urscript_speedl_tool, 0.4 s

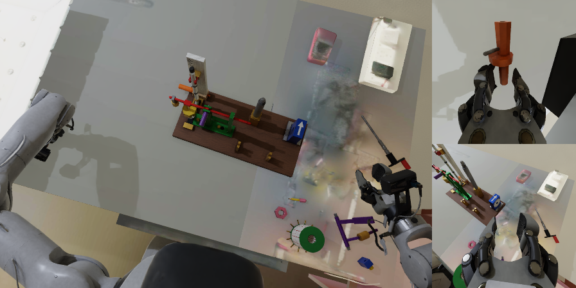R 396 761 94, -27 43 86, 96 0 30, 44. L -608 1008 262, -55 83 -8, -80 -49 35, 34. Camera 1031, 0 98 21, 100 0 0

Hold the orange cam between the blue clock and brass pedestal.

speedl(in_tool([0.000, 0.000, 0.000, 0.00, 0.00, 0.00]), a=5) # right
rq_move(161) # right
speedl(in_tool([0.000, 0.000, -0.001, 0.00, 0.00, 0.00]), a=5) # left
rq_move(255) # left
